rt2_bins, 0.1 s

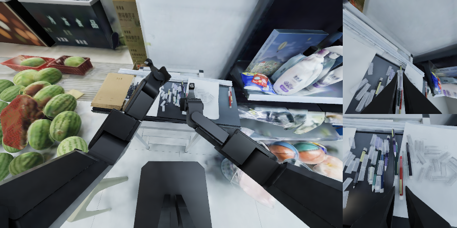R 570 -72 29, 64 -1 -77, -2 -100 -1, 22. L 700 52 117, 79 -36 -49, 10 -72 69, 10. Base. Camera 219 26 531, 48 0 -88, 1 -100 1

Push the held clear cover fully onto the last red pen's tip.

0 128 127 126 127 128 128 194 128 128 128 128 128 128 240 128 128 128
